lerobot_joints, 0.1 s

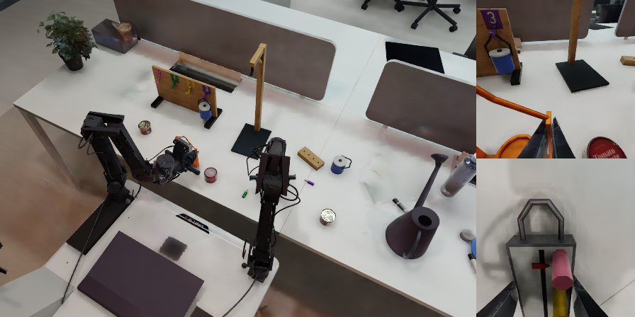R joints 21 107 70 -55 1 -10, 302 -198 21, -6 -3 -100, 50 -87 -1, 52. L joints -61 88 10 63 -52 -10, 261 116 105, 97 -14 -20, -15 -99 0, 4. Camera -399 -448 1189, 53 30 -80, 49 -87 0
{"right_j1.pos": 20.6, "right_j2.pos": 106.6, "right_j3.pos": 70.1, "right_j4.pos": -55.2, "right_j5.pos": 0.7, "right_j6.pos": -10.2, "right_grip.pos": 59, "left_j1.pos": -60.6, "left_j2.pos": 87.8, "left_j3.pos": 10.0, "left_j4.pos": 63.1, "left_j5.pos": -51.9, "left_j6.pos": -10.4, "left_grip.pos": 4}

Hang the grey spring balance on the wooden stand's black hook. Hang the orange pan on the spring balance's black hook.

{"right_j1.pos": 22.0, "right_j2.pos": 100.7, "right_j3.pos": 72.5, "right_j4.pos": -58.6, "right_j5.pos": 1.2, "right_j6.pos": -7.7, "right_grip.pos": 13, "left_j1.pos": -57.2, "left_j2.pos": 70.6, "left_j3.pos": 14.5, "left_j4.pos": 41.1, "left_j5.pos": -50.7, "left_j6.pos": -10.3, "left_grip.pos": 0}
